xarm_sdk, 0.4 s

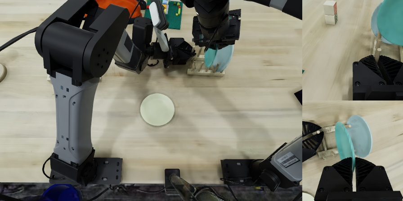R 343 -126 151, 29 -41 -87, -20 -91 36, 5. L 401 -84 42, 17 -96 -22, -98 -18 3, 7. Camera 22 57 530, 36 1 -93, 1 -100 -1
right.set_servo_cartesian([342.5, -125.7, 150.9, 157.4, -20.1, -4.4])
right.set_gripper_position(43)
left.set_servo_cartesian([401.4, -84.1, 41.5, 172.2, -77.4, -72.1])
left.set_gripper_position(61)

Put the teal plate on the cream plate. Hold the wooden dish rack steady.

right.set_servo_cartesian([344.3, -123.8, 186.1, 158.8, -22.7, -5.4])
right.set_gripper_position(0)
left.set_servo_cartesian([401.1, -84.0, 41.5, 172.2, -77.3, -72.0])
left.set_gripper_position(0)
